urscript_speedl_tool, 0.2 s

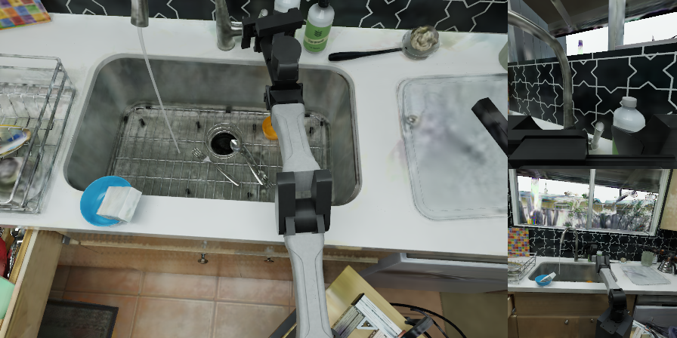R 15 597 664, -27 -21 94, 96 -1 27, 74. Camera 996, 0 91 41, 100 0 0

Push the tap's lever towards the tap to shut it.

speedl(in_tool([-0.004, -0.075, 0.010, 0.08, 0.00, 0.02]), a=5)
rq_move(0)
